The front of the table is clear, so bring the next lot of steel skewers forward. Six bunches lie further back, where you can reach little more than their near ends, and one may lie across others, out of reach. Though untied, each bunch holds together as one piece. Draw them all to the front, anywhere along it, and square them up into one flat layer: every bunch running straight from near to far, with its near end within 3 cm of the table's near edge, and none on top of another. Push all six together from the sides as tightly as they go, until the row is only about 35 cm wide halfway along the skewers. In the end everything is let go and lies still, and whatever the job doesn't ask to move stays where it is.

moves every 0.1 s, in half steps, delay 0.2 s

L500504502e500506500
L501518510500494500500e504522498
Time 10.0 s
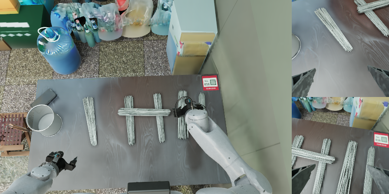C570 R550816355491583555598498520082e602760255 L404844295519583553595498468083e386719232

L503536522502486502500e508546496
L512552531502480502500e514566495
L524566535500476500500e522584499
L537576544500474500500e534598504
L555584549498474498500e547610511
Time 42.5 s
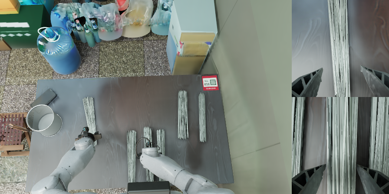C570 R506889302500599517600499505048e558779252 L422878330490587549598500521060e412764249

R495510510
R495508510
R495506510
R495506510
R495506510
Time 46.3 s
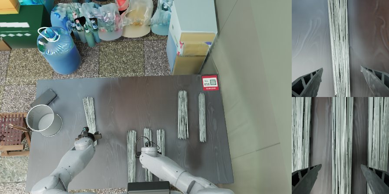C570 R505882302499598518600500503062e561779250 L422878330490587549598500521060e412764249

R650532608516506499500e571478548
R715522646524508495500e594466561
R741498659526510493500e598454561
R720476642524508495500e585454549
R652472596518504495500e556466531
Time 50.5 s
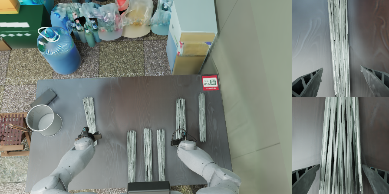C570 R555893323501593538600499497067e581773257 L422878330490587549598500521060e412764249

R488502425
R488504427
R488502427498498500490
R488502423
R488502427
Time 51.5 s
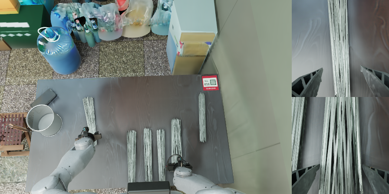C570 R548894290501593538600500499067e588772239 L422878330490587549598500521060e412764249

R494500466
R494500462
R494502468
R497502474
R497500480
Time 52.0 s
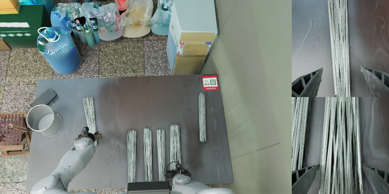C570 R546894281500593538600500500067e589772235 L422878330490587549598500521060e412764249

R497500482500498500490
R497500484
R497500484
R497500484
R497500486
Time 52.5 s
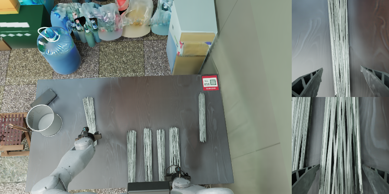C570 R545894278500593538600500500067e589772234 L422878330490587549598500521060e412764249

R499500490
R500500494
R500500496
R500500496
R500500496
R500500496
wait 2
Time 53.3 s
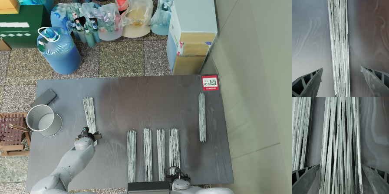C570 R545894276500593538600500500067e589772233 L422878330490587549598500521060e412764249

hold
R500500498500500500514
R500500498500500500512
R500500500500500500510
hold
hold
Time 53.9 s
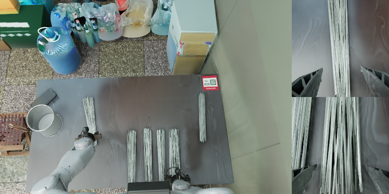C570 R545894275500593537600500501078e589771233 L422878330490587549598500521060e412764249

hold
R500464502
R500430502
R502416500
R504416498
R504450498
R502484498
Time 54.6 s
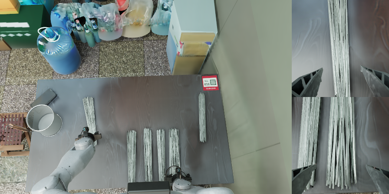C570 R545881276500593538600499500078e596767232 L422878330490587549598500521060e412764249

R502500496
hold
R504506508e500500504
R522518533500496498500e499502516
R546532572502494496500e498506532
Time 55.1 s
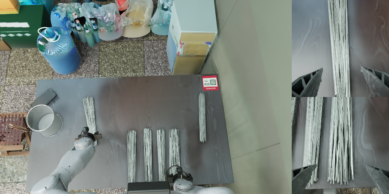C570 R545877276500593538600500501078e600764232 L422878330490587549598500521060e412764249

R570540608504494496500e495506546
R590540633504496494500e493506558
R606530648502500494500e492504567
R613514656502504498500e492500569
R617498652504510500500e492496569
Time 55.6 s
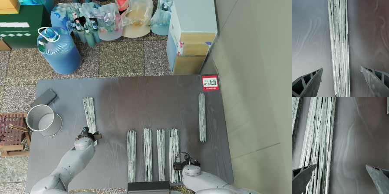C570 R560886296500593537600497506078e599765241 L422878330490587549598500521060e412764249

R608486636502512502500e492492565
R591478615502512502500e491492557
R569476590502510504500e492492544
R539482554502506504500e495494526
R515490525e499498512
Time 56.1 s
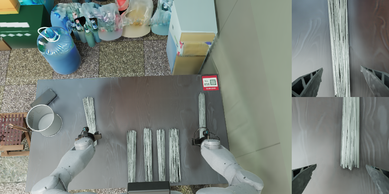C570 R586885327502593537600499498078e597764255 L422878330490587549598500521060e412764249

R500498508
hold
hold
R496500502
hold
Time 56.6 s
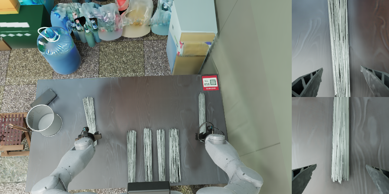C570 R590883332502593537600500496078e597763258 L422878330490587549598500521060e413764249

hold
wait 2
R500508500500500500485 L500512500500500500506
R500516500500500500485 L500524500500500500506
R500518500500500500491 L500526500
R498516500 L500524500
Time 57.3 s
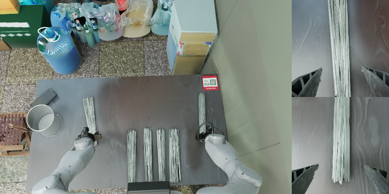C570 R589885332501593537600500496068e596764259 L422880330490587549598500521064e413764249

R498516500 L500522500
R498514502 L500520500
R498512502 L500518502
R498510502 L500516502
R500510500 L502514502
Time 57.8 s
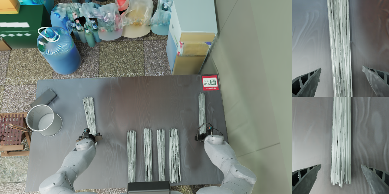C570 R589889332501593537600500496063e592766261 L422886330490587549598500521065e418767251

R500510500 L500514502
R500508502 L500512502
R498508502 L500512502
R498508502 L500510502
R498506500 L500508502
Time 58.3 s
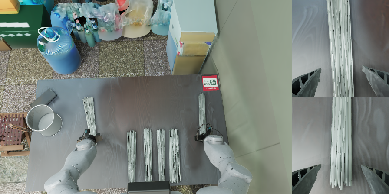C570 R589891332501593537600500496063e589767262 L422889330490587549598500521065e422769253

R500504500 L500506502
R500504500 L502506502
R500504502 L500506502
R498504502 L500506502
R500504502 L500506502
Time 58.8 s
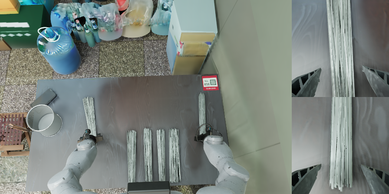C570 R589892332501593537600500496063e587768263 L422891330490587549598500521065e425770255

R500504500 L502506502
R500504500 L500504502
L500504502
R500504502 L500504502
R500504502 L502506502
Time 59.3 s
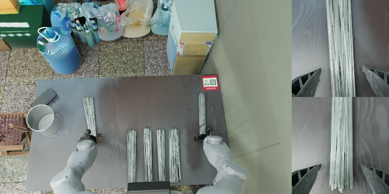C570 R589893332501593537600500496063e585769264 L422893330490587549598500521065e427770256

R500504500 L500506502
R498504500 L500504502
L500504502
R498502502 L500504502
hold
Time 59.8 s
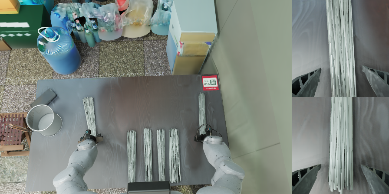C570 R589894332501593537600500496063e583769265 L422894330490587549598500521065e429771257

hold
hold
hold
hold
R500500500500500500460 L500500500500500500460
R500500500500500500460 L500500500500500500460
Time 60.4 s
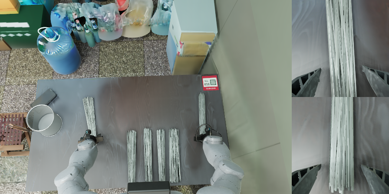C570 R589895332501593537600500496063e582769265 L422895330490587549598500521065e430771258

R500500500500500500460 L500500500500500500460
R500500500500500500460 L500500500500500500460
R500500500500500500460 L500500500500500500460
R500500500500500500460 L500500500500500500460
R497498490 L508496492
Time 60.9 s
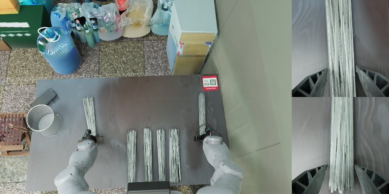C570 R589895332501593537600500496043e583769265 L422895330490587549598500521045e430771258

R493494482 L515494481
R493496474 L519496475
R494498472 L517498475
R494500472 L517498477
R492500472 L517498477500502500490
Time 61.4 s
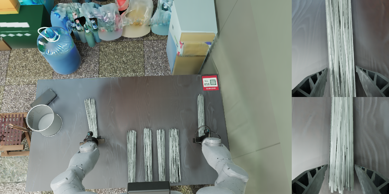C570 R587894329501593537600500496043e587769262 L425894327490587549598500520045e427771254

R492500472 L517498477
R492500472 L517500475
R494500472 L517500475
R495500476 L513500477
R495500476500498500490 L515498479
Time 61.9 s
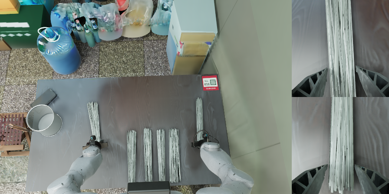C570 R584894322501593537600500497043e591768257 L429894321490587549598500520045e424771249

R493500476 L517498477500502500490
R495500474 L519500475
R492500472 L517500475
R492500472 L517500475500502500490
R492500472 L517500475
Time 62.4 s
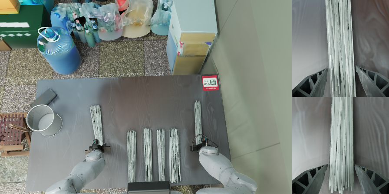C570 R582894317501593538600500498043e593768253 L434894316490587549598500519045e422771245

R492500472 L517500473
R495500476 L515500477
R493500476 L517500479500502500490
R493500476 L517500477
R492500472 L519500475500502498490
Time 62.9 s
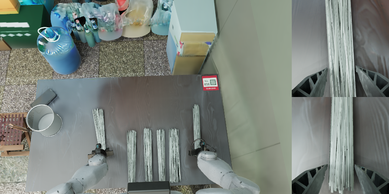C570 R580894311501593538600500498043e595767249 L438894310491587549598500518045e422771242

R492500472500498500490 L517500473
R492500472 L517498473500502500490
R492500472 L519500475
R490500472 L519500475
R493502474 L517500479
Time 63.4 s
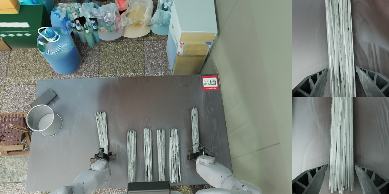C570 R577894305500593538600500498043e597766246 L442894304492587549599500517045e421771239

R493502474 L519500479500502500490
R493500474 L521498477
R490500472 L525500475
R490500472 L523500475500502498490
R490500470 L523500475
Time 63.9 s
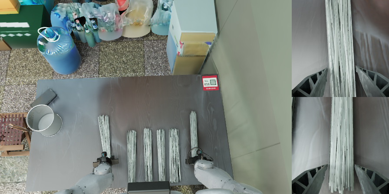C570 R575894300500593538600500498043e597766243 L446894299491586549599501516045e421771236

R492500470498498498490 L523500473
R492502472 L521500473500502500490
R493502476 L521500477
R491500474 L521500479
R490500472 L523498477500502498490
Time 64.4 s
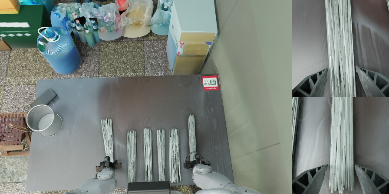C570 R572894294501593538600500499043e598766241 L450894293492586550599501515045e422772234

R490500470 L525498475
R492500470 L523500475
R490502470 L521500475
R490502472 L523500475500502498490
R490500472 L523500475
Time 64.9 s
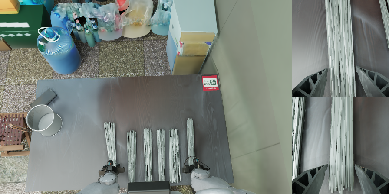C570 R570894288501593537600500499043e598766238 L455894288493586550599500514045e423772231

R489500475500498500490 L521500477
R491500476 L521500479
R493500478 L519500481500502500490
R493502480 L519498483
R493502480 L517498483
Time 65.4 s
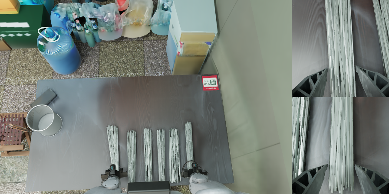C570 R568894283500593538600499500043e598766236 L459894282493586550599500513045e424773229

R493502482 L515500485
R493500482 L513500487
R493500484 L511500487
R493500484 L509500487
R495500486 L509500487
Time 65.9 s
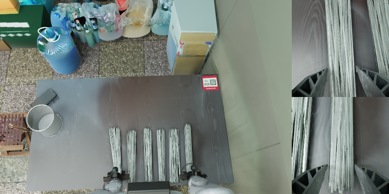C570 R566894280500593538600499500043e598766235 L462894279494586550599500512045e425773228

R495500488 L509500489498502498490
R495502488 L509500489
R495502488 L507500490
R495500488 L505500490
R497500490 L508500492
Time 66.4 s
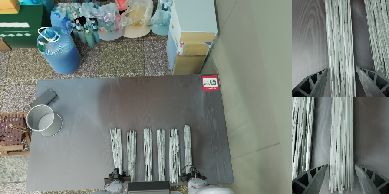C570 R565894278500593538600500500043e598766234 L463894277494587550599500511045e425773227

R497500490 L508500492
R498500492 L508500492
R497502490 L508500492
R497502490 L508500492
R497500490 L508500492
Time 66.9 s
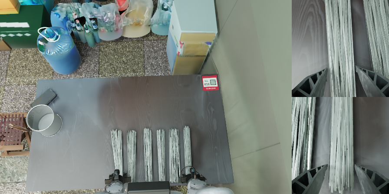C570 R565894276500593538600500500043e598766233 L464894276494587549599500511045e425773227

R499500490 L506500492
R497500490498498500490 L506500494
R497502490 L506500492
R497500490 L508500492
R500500492 L506500494
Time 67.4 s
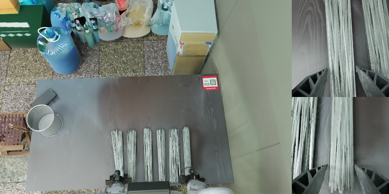C570 R564894275500593538600500501043e598766233 L465894275495587550599500511045e426773226

R500500494 L504500496
R500500496 L502500496
R502500496 L502500496
R502500496
R502500496
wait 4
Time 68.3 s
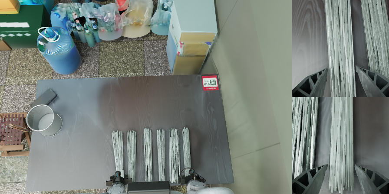C570 R564894274500593537600500501043e598766233 L466894274495587549599500511045e426773226

R500502498500500500514 L502500500500502500514
R500502500500500500509 L500500500500502500509
R500500500500500500507 L500500500500500502507
L496500502
hold
hold
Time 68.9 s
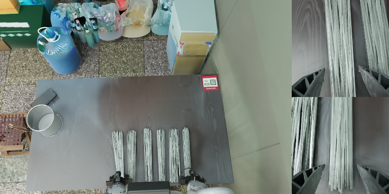C570 R564894274500593537600500501051e598765233 L466894274495587549599500511053e426773226

R500488500 L498488502
R500476500 L498476502
R502470500 L498470500
R504470502 L498470496
R504478500 L498478498
R507490510496486500500 L494490506496514498500
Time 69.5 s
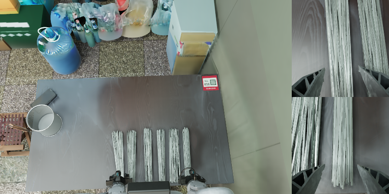C570 R563889274500593537600500501051e601763233 L466889274494587549599500511053e423772226

R507498520492470500500 L489498515490530499500
R512498535494466498500 L479498525490534503500
R516498537496466496500 L482496529490532503500
R514498535494464496500 L485496527490532503500
R514498535494466496500 L484496529492534502500
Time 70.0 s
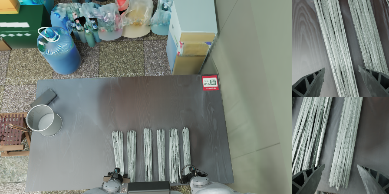C570 R564888277493595531598501521051e605760237 L465888276504590543600500490053e416768230

R514496537496466496500 L485498527490534503500
R514498535494466494500 L481498527490532505500
R514498535494466494500 L482498529492534506500
R512496539496466496500 L479500527492534508500
R514498535496466494500 L481500527492532508500
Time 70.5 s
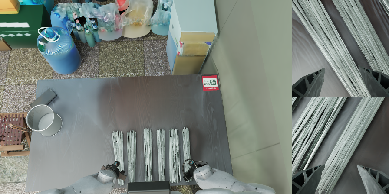C570 R566888282487597520586501552051e606758245 L463888281515594530592499460053e411764239

R514498537496466492500 L481498527492532506500
R510498535496466492500 L481498527492534508500
R506498538496466494500 L479500527493534510500
R506498536496466494500 L483500527492534508500
R508496538498468494500 L488498529494532508500
